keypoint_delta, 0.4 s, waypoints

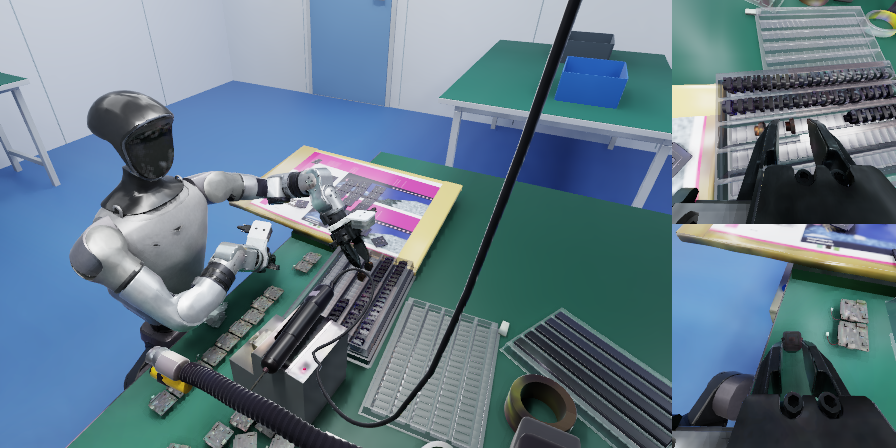R -174 687 834, 17 64 75, 97 1 -23, 20. L 61 622 746, 50 75 -44, -58 -9 -81, 29. Camera 729, 0 57 82, 100 0 0

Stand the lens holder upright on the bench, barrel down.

R500505500512501497489500503 L508512491485516509488516518
